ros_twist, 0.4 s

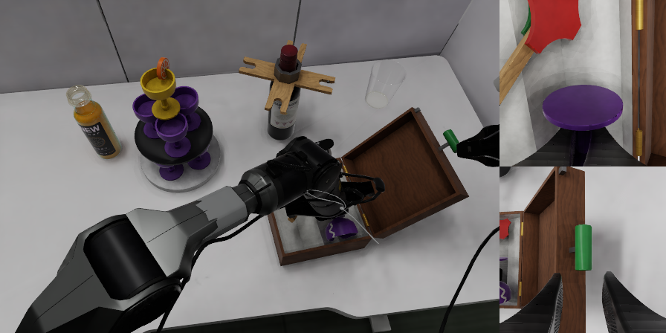R 292 -366 225, 48 20 -85, 11 -98 -17, 27. L 280 -182 66, 7 -37 -93, 3 -93 37, 10. Camera 17 1 694, 51 -5 -86, -10 -99 0

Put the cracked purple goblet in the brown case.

right_twist: {linear: {x: 0.000, y: 0.000, z: 0.000}, angular: {x: 0.00, y: 0.00, z: 0.00}}
right_gripper: {position: 0.026}
left_twist: {linear: {x: -0.001, y: -0.001, z: -0.002}, angular: {x: 0.01, y: 0.00, z: 0.02}}
left_gripper: {position: 0.022}
